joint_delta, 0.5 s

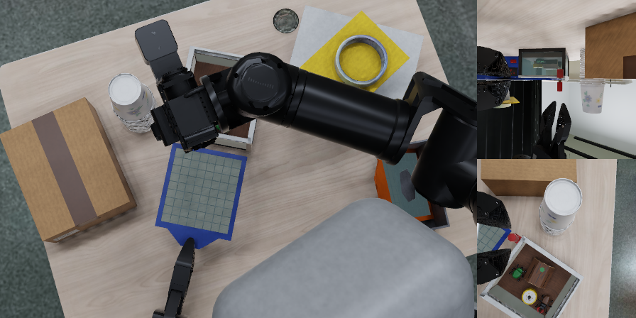R joints -42 -8 58 -82 -115 40 -83, 406 70 162, 19 8 -98, 10 -99 -7, 29. L joints 24 33 -44 -77 108 -11 -57, 220 115 87, 85 -53 0, 0 0 100, 3. Camera 157 50 1233, 15 -5 -99, -31 -95 0

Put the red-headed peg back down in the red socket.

R462521563536474434484501 L500500500500500500500497
